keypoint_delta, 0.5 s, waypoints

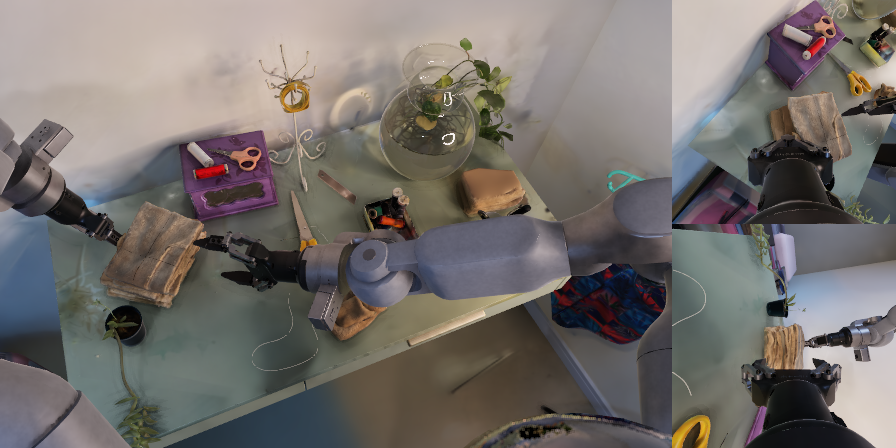R -207 755 396, -93 28 22, -27 -96 8, 97. L -359 775 436, 30 95 8, 84 -22 -50, 0. Camera 846, 0 85 53, 100 0 0

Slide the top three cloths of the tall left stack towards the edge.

R491510503497500501500489500 L505501499499499499499499499
